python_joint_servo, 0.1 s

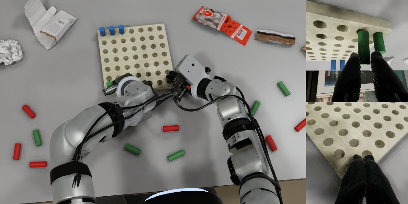R joints -33 -16 13 50 4 7 40, 407 -62 23, 59 64 -49, 74 -67 1, 0. L joints -78 17 -109 27 34 14 -57, 392 70 54, 56 27 -78, -38 93 5, 12. Camera 7 31 963, 34 -4 -94, -11 -99 0
right.servo_j([-0.574, -0.275, 0.226, 0.881, 0.068, 0.129, 0.696])
right.gripper.move(0.000)
left.servo_j([-1.366, 0.297, -1.896, 0.479, 0.596, 0.237, -0.991])
left.gripper.move(0.012)

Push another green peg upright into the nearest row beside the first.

right.servo_j([-0.563, -0.278, 0.231, 0.883, 0.066, 0.151, 0.701])
left.servo_j([-1.351, 0.283, -1.902, 0.509, 0.596, 0.229, -0.979])
left.gripper.move(0.000)
